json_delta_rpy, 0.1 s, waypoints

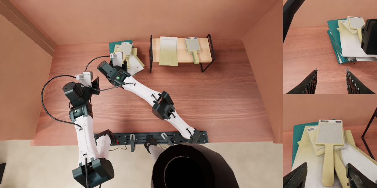R 468 166 199, 89 -11 -44, -12 -99 1, 50. L 329 305 244, 89 -12 -44, -13 -99 0, 40. Camera 16 35 900, 31 1 -95, -2 -100 -2

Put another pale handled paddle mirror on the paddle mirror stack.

{"right": {"position": {"x": 0.5, "y": 0.3, "z": -3.0}, "rotation": {"roll": -0.1, "pitch": 0.5, "yaw": 0.2}, "grip": 0.54}, "left": {"position": {"x": 0.3, "y": 0.0, "z": 0.1}, "rotation": {"roll": 0.2, "pitch": -0.3, "yaw": -0.2}, "grip": 0.44}}
